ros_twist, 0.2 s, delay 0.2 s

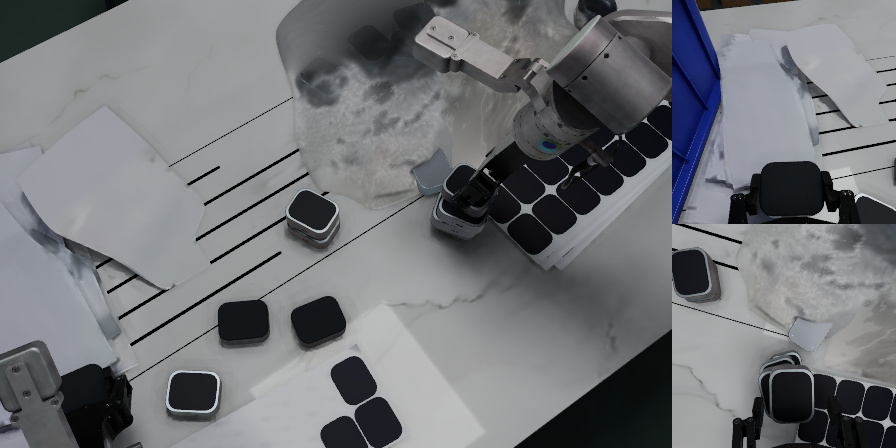R 448 -284 115, 28 11 -95, 38 -93 0, 61. L 442 197 94, 80 -5 -60, -7 -100 0, 58. Camera 155 65 864, 38 -21 -90, -49 -87 0

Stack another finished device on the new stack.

right_twist: {linear: {x: 0.000, y: 0.002, z: -0.041}, angular: {x: 0.00, y: -0.01, z: 0.00}}
right_gripper: {position: 0.058}
left_twist: {linear: {x: 0.000, y: 0.000, z: 0.000}, angular: {x: 0.00, y: 0.00, z: 0.00}}
left_gripper: {position: 0.016}
